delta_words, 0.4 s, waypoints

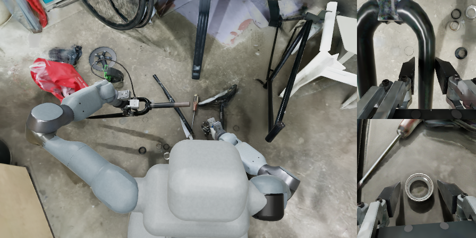R 176 1514 469, -29 77 57, 89 0 45, 57. L -227 1303 464, 35 94 -2, 2 -2 -100, 27. Camera 1531, 0 95 31, 100 0 0

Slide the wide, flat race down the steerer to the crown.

R left 15 up 35 near 16 ccw 2 tipleft 1 close 1 L close 27
